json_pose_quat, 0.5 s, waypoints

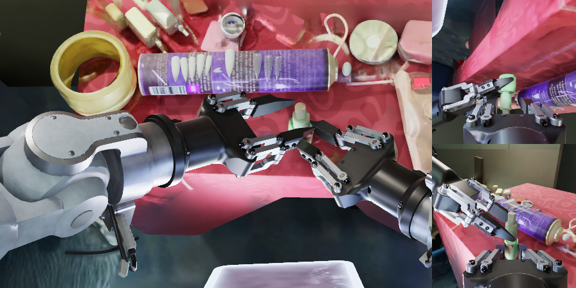R 589 -20 15, 62 67 -40, 73 -68 0, 22. L 591 -17 48, 43 -74 -52, 83 55 -9, 41. Camera 299 2 704, 37 10 -93, 4 -99 -10
{"right": {"position": [0.589, -0.020, 0.015], "rotation": [0.219, -0.766, -0.336, -0.503], "gripper": 0.022}, "left": {"position": [0.591, -0.017, 0.048], "rotation": [0.411, 0.392, 0.779, -0.266], "gripper": 0.041}}

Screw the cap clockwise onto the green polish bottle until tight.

{"right": {"gripper": 0.000}, "left": {"position": [0.586, -0.022, 0.053], "rotation": [0.378, 0.241, 0.867, -0.218], "gripper": 0.042}}
